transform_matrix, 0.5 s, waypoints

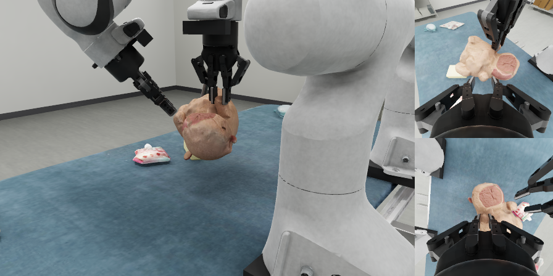R 307 96 208, 0 -1 -100, 96 27 0, 19. L 405 165 182, -35 -56 -75, -84 55 -1, 43. Camera -160 654 346, 64 -71 -31, -74 -67 0
right matrix: -0.270 0.963 0.003 0.307 0.963 0.270 -0.006 0.096 -0.007 0.002 -1.000 0.208; gripper: 0.019
left matrix: -0.415 -0.838 -0.354 0.405 -0.625 0.545 -0.558 0.165 0.661 -0.011 -0.750 0.182; gripper: 0.043

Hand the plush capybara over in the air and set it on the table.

right matrix: -0.270 0.963 0.003 0.306 0.963 0.270 -0.006 0.096 -0.007 0.002 -1.000 0.208; gripper: 0.000
left matrix: -0.417 -0.843 -0.340 0.397 -0.630 0.537 -0.561 0.150 0.656 -0.020 -0.755 0.161
